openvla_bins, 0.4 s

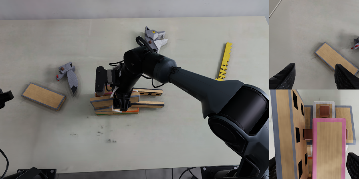R -61 18 669, -33 43 84, -6 -90 44, 80. L -398 19 527, -27 -27 92, 93 -31 18, 55. Camera 717, 2 -44 -90

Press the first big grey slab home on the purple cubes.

128 127 128 128 128 128 105 128 128 128 128 128 128 144
